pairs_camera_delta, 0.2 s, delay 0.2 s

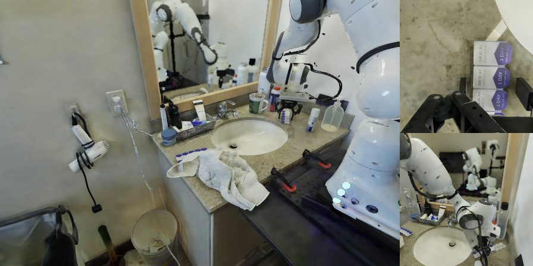R 490 -86 1111, 3 85 52, -93 -16 32, 63. Camera 523, -3 -85 -52

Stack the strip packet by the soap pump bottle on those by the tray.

position x=+0 y=+1 z=-2 rotation rx=+0.0 ry=+0.0 rz=-0.1 grip=-5
